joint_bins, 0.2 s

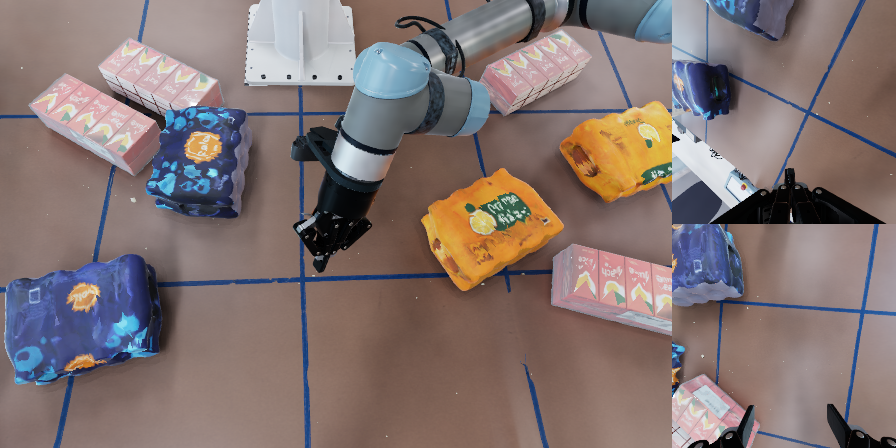R joints 75 -97 106 -84 141 15, 435 -651 188, -6 14 -99, 9 -98 -15, 87. L joints -38 -139 -78 -120 -98 85, 628 15 169, 44 -28 -85, -30 85 -44, 1. Camera 852 -4 791, -42 7 -90, 6 100 5

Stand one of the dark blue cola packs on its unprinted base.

115 137 124 152 139 152 254 130 129 123 125 124 187 0
